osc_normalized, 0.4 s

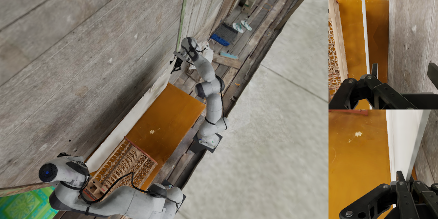R 586 -546 340, 7 83 -56, 99 0 12, 7. L 578 452 604, 30 -1 -95, 95 0 30, 75. Camera 119 186 1576, 22 -30 -93, -80 -60 0

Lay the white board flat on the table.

[-0.001, 0.003, 0.002, 0.000, 0.000, 0.000, 1.00, 0.000, 0.002, 0.000, 0.000, 0.000, 0.000, -0.70]
